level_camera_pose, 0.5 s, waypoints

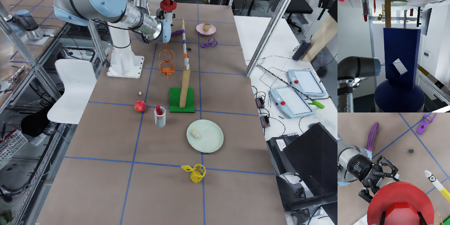R 9 559 1314, 0 100 0, 74 0 -68, 53. L 9 670 1324, 23 -34 -91, 97 0 25, 65. Camera 996, 1 82 57, 100 -2 0
R502640579500600500574500432053 L502667581523466409597500525065

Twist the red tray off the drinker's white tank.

R499648535500600499532500405013 L502668581523466409597500525025
